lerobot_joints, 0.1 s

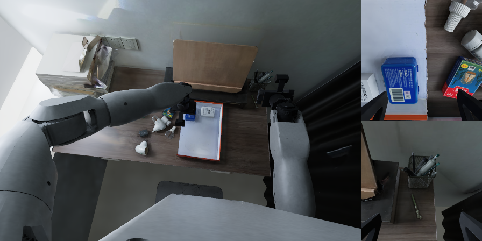R joints 6 -8 -1 97 0 -39 -1, 595 -297 234, 79 -10 -61, -1 -99 15, 89. L joints 46 31 -88 -75 -57 -34 53, 517 93 94, 2 -1 -100, 4 100 -1, 77. Torso joints -61. Base. Head 5 69. Camera 155 64 945, 35 4 -94, 10 -99 -1
{"right_j1.pos": 6.1, "right_j2.pos": -7.9, "right_j3.pos": -1.0, "right_j4.pos": 97.1, "right_j5.pos": 0.1, "right_j6.pos": -39.3, "right_j7.pos": -0.8, "right_grip.pos": 99, "left_j1.pos": 46.3, "left_j2.pos": 31.1, "left_j3.pos": -87.9, "left_j4.pos": -74.6, "left_j5.pos": -57.1, "left_j6.pos": -34.2, "left_j7.pos": 52.9, "left_grip.pos": 86, "t1.pos": -61.3, "forward.pos": 0.0, "left.pos": 0.0, "turn_left.pos": 0.0, "pan.pos": 5.4, "tilt.pos": 69.5}

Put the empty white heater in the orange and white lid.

{"right_j1.pos": 6.1, "right_j2.pos": -7.9, "right_j3.pos": -1.0, "right_j4.pos": 97.1, "right_j5.pos": 0.1, "right_j6.pos": -39.3, "right_j7.pos": -0.8, "right_grip.pos": 99, "left_j1.pos": 45.0, "left_j2.pos": 37.2, "left_j3.pos": -89.0, "left_j4.pos": -81.7, "left_j5.pos": -58.3, "left_j6.pos": -33.1, "left_j7.pos": 52.7, "left_grip.pos": 99, "t1.pos": -61.3, "forward.pos": 0.0, "left.pos": 0.0, "turn_left.pos": 0.0, "pan.pos": 5.4, "tilt.pos": 69.6}
